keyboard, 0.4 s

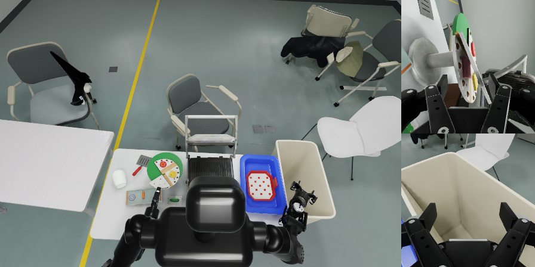R 668 1273 464, 59 44 68, 75 1 -66, 87. L -214 1261 425, 14 18 97, 21 -97 15, 62. Camera 1423, 2 84 55, 100 -2 0

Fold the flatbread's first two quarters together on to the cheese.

L> d3 r1 w14
